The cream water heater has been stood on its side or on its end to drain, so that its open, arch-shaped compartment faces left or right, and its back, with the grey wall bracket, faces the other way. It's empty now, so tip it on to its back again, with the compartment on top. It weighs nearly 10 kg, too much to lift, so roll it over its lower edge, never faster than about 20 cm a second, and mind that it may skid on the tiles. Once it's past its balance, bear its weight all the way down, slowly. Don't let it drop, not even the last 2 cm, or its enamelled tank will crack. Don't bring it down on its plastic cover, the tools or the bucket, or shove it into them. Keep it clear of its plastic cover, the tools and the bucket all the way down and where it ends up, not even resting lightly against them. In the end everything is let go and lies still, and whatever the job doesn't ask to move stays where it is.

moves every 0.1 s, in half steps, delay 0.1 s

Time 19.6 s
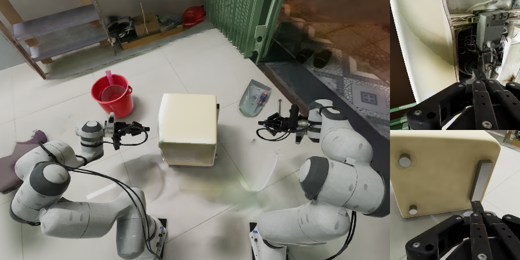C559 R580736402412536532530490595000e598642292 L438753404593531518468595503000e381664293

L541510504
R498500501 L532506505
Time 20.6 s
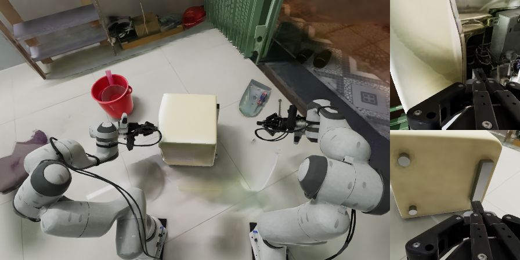C559 R578738403412536531530490595000e598643293 L450755406592532522467594501000e381664295

R494506502 L504490500
R492508503 L508486502
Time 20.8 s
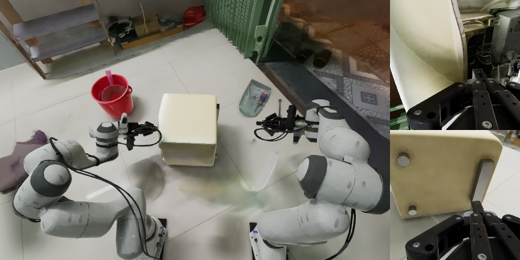C559 R578738403412536531530490595000e598643294 L450755405592532522466594501000e381664294

R493508504 L511482502
R493508504 L512478504
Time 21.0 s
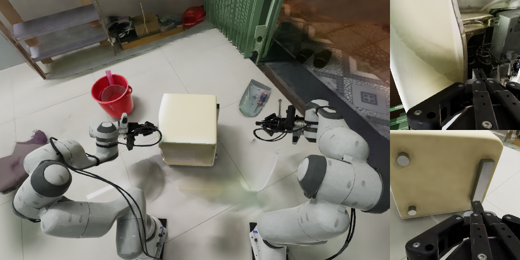C559 R577739403412536531530490595000e598643294 L450755405592533522466594501000e382663294

R493508504 L514474503
R491508504 L518470505
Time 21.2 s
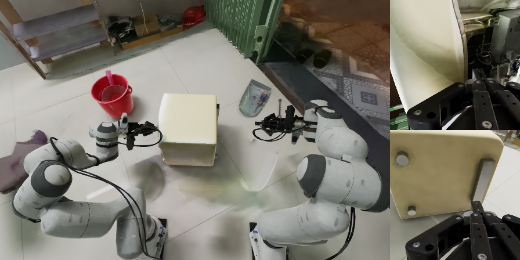C559 R577739404412536531530490595000e597643295 L450755405591534522465594501000e382663294

R491510504 L520466506501502494500
R491510504 L523462506503502493500
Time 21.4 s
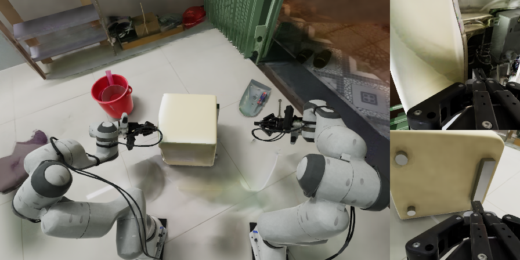C559 R575740404412536531530490595000e597643295 L450755405591535522464593500000e383663294

R491510504 L524458508502502492500
R491510504 L527452509502502492500
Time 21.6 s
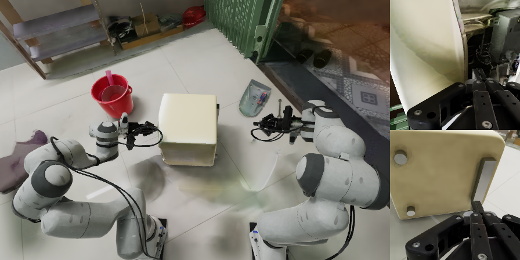C559 R575741404412536531530490595000e597643296 L450755405591535522464593500000e383662294

R492508505500498500500 L530448509502502492500
R493508504 L533446510503502493500
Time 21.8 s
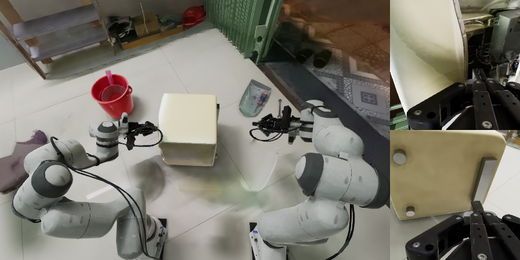C559 R574742405412536531530490595000e597643297 L450754405591536522463593500000e383662294

R492508505 L534446509503502493500
R491508504 L533446507503502493500
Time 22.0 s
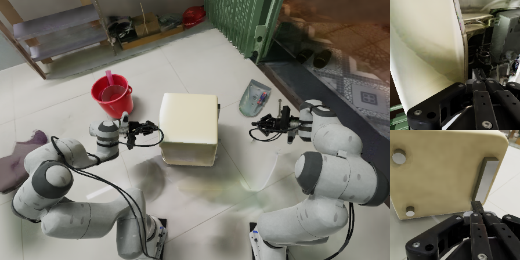C559 R573743405412536530529490595000e597644298 L451753406590537522462593500000e384661293

R491510504 L533446507504502495500
R491510504 L535446506504502495500
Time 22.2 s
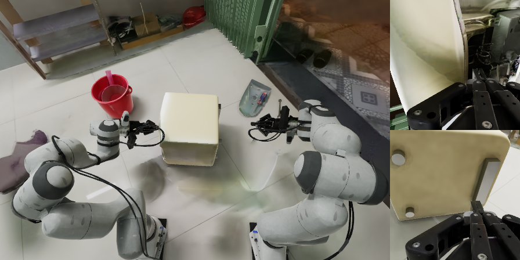C559 R572744406412536530529490595000e597644299 L452752406590538523461592500000e386660292

R491510504 L535446506502502496500
R491508504 L536446508502502496500
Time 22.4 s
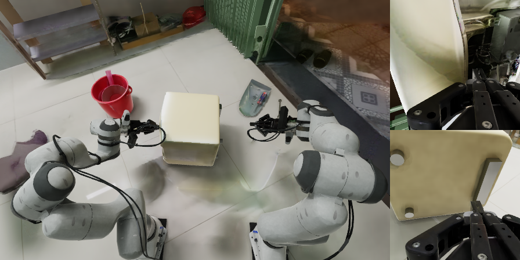C559 R571744406412536530529491595000e596644299 L453751405589540523459591500000e387658292

R492510503 L538448507502504496500
R492510503 L538446507504504495500
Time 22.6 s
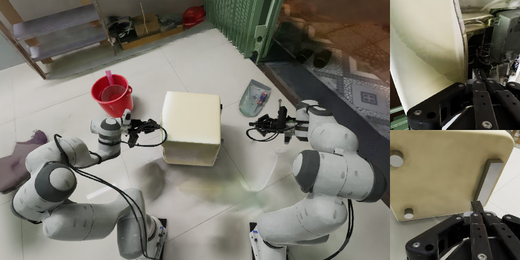C559 R570745406412536530529491595000e596644300 L454749406588542522457590500000e389657291

R492510503 L538448507502502496500
R491508504 L537450505
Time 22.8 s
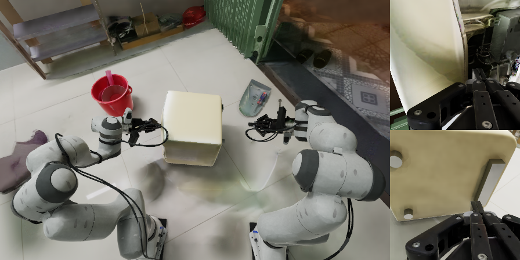C559 R569746406412536530529491595000e596645301 L455748406587543522456590501000e390656291

R491508504 L537450505502502496500
R493508504 L538450504503502498500
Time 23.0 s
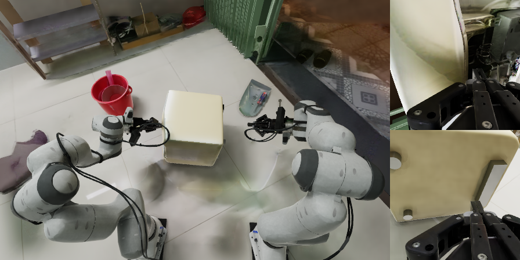C559 R568747407412536530529491595000e596645301 L457747405587544523454589500000e392655290

R495508503 L539450506502502499500
R493508504 L539450506502502499500
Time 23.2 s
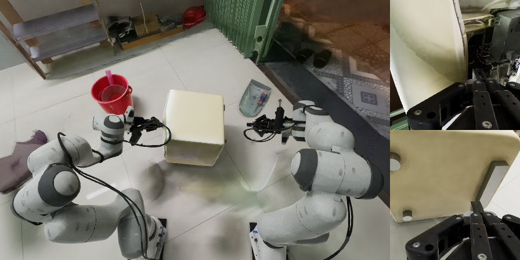C559 R568748407412536530529491595000e596645302 L458745405585547523452588500000e394653289

R493508504500498500500 L538450504
R493506504 L538452504503502498500
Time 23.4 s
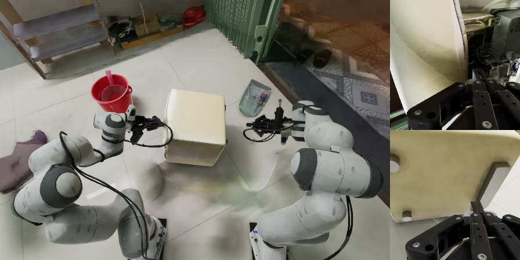C559 R567748407412536530528490595000e596645303 L460743405585548523450587500000e395652288

R495506503 L537454502503502498500
R494504502 L537454502502502499500
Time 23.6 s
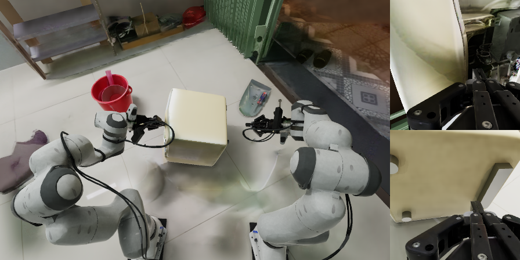C559 R567749408411536529528491596000e596645303 L461742405584550523449586501000e396651287

R494504502 L537454502502502499500
R496506500 L537456502502502499500
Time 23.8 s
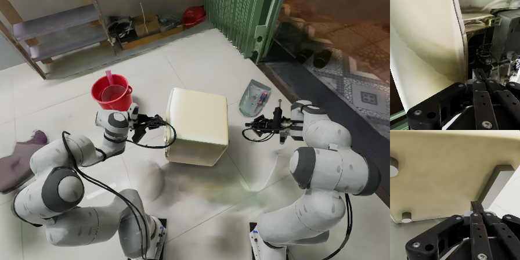C559 R566749408411535529528491596000e595646304 L462741405583552523447585501000e398651286

R497506502 L537456502502502499500
R497504502 L537456502503502501500
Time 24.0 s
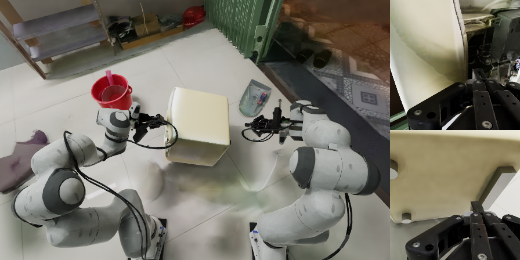C559 R566750408411535529528491596000e595646304 L464739405582553523445584501000e399650285

R497504502 L539458501503502501500
R497502502 L539458501503502501500
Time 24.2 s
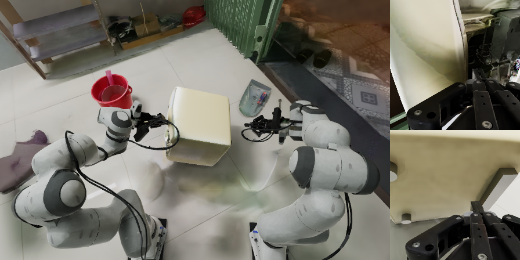C559 R565750408411535529528491596000e595646304 L466738405580555523443582501000e400649285

R498502501 L536460500501502502500
R498502501 L536462500501502502500
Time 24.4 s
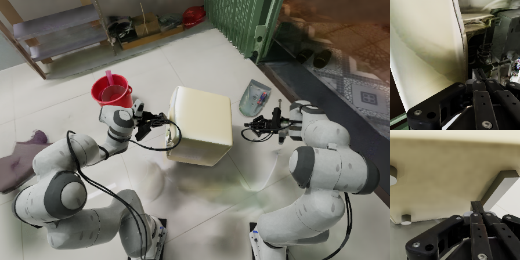C559 R565750408411535529528491596000e595646304 L467737405579557523441581501000e401649284

L538462499501502502500
L538462499503502501500
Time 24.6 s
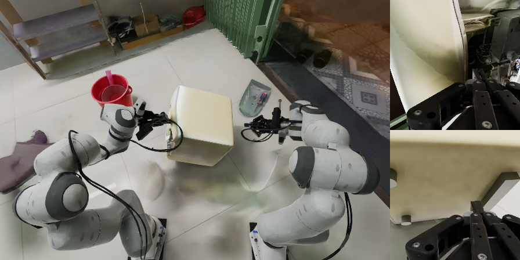C559 R565750408411536529528491596000e595646304 L469735405578559523440580502000e402648283

L535464499501502502500
L535466499501502502500
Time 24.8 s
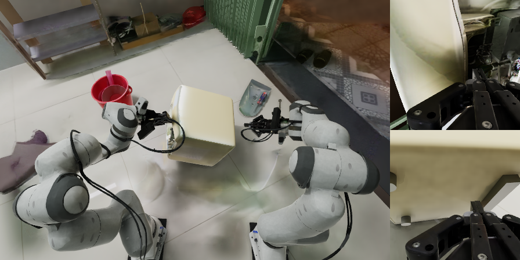C559 R565750408411536529528491596000e595646304 L471734405577560523438578502000e403648283

L532466498501502502500
L529470500
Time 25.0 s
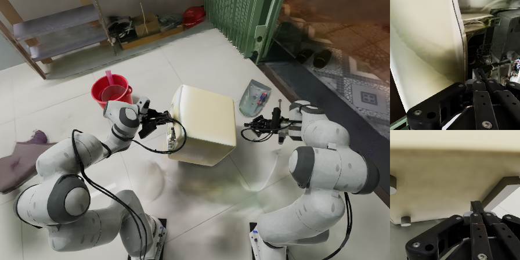C559 R565750408411536530528491596000e595646304 L473733404575562522436577502000e404647282

L528472499502500499500
L526472500503500501500
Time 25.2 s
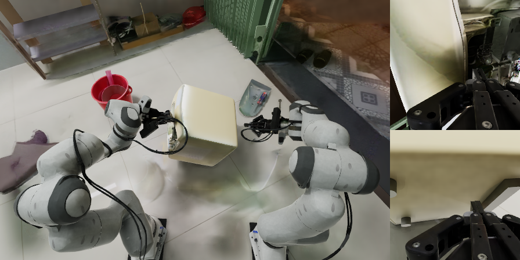C559 R565750408411536530528491596000e595646304 L473733404575562522436576502000e405647282

L528472499
L531470499502502499500
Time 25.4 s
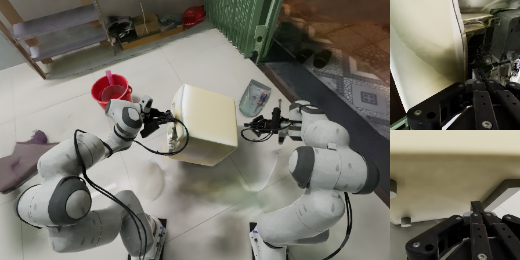C559 R565750408411536530528491596000e595646304 L475732404574564523434575502000e405647282

L528472499500502500500
L523476499
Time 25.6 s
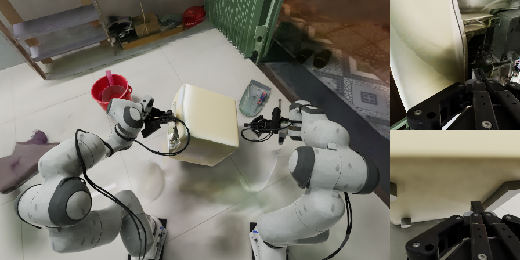C559 R565750408411536530528491596000e595646304 L476731404573565523433574502000e406647281

L519478500
L514480500
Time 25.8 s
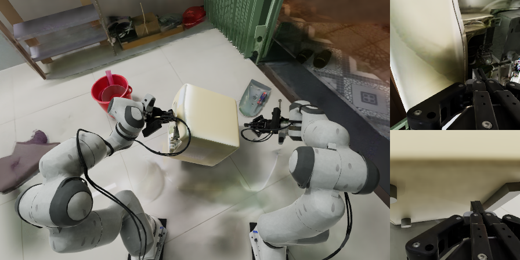C559 R565750408411536530528491596000e595646304 L476731404573565522433574502000e406646281

L514480500
L516480499
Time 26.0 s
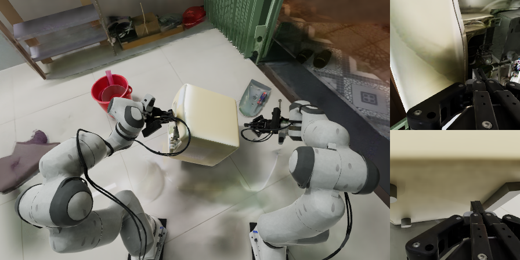C559 R565750408411536530528491596000e595646304 L476731404573565522433574502000e406646281

L517480501
L517480501
L517480501
L517480501
L517480501
L517480501
L517480501
L517480501
R502502499 L522476500502502499500
R504502500 L526474500
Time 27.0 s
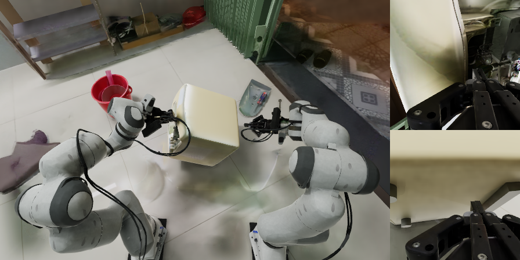C559 R565750408411536530528491596000e595646304 L476731404572565522433574502000e406646281

R508506497 L533470500502500503500
R509508499 L538470499502500503500
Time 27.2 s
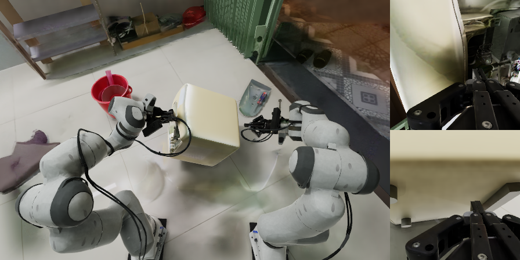C559 R566751408412536530528490595000e595646305 L478730404571567522431573503000e407646281

R511510498 L539470498502500506500
R512510500 L539472498502500506500
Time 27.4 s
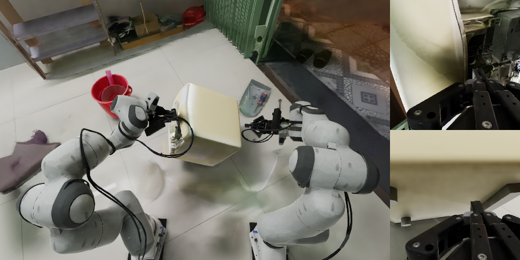C559 R566752408412536530528490595000e596646305 L481728404569568523429571503000e408645281

R514510500 L539474498501500509500
R513512499 L542474499502500511500
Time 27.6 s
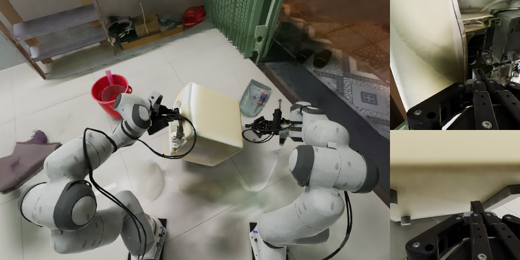C559 R568753408412536530529490595000e596646306 L483727404567571523427568503000e410645280

R513512499 L547472498502500511500
R513512499 L551470498502500511500
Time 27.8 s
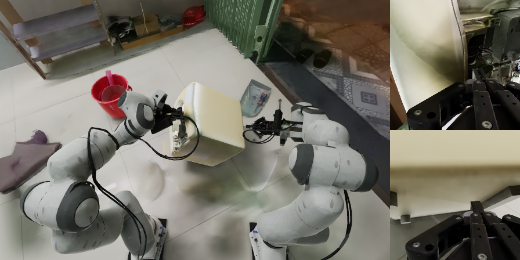C559 R569754408412536530529490595000e596647307 L487725404563574523424565503000e413644280

R516512499 L553472497501500513500
R516514499 L556472497501500513500
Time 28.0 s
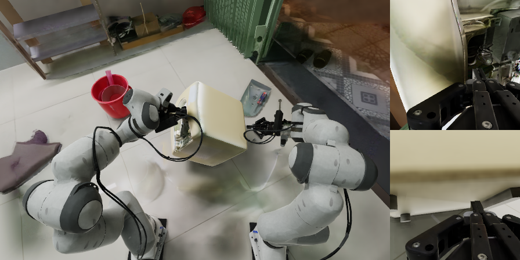C559 R570756408412536530529490595000e597647308 L491724403560577523420561503000e415643280

R518514498 L558474498501500513500
R519516497 L556476497501500513500
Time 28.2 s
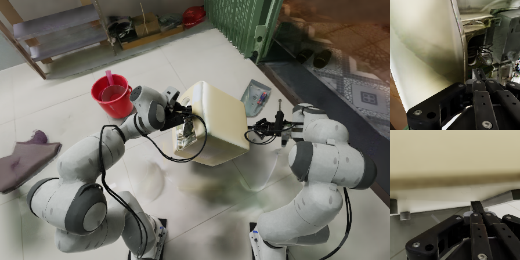C559 R572757408412536530529490595000e597648310 L497722403556580523418556504000e419642281

R521516499 L550480496501500516500
R521518499 L548482497501500516500
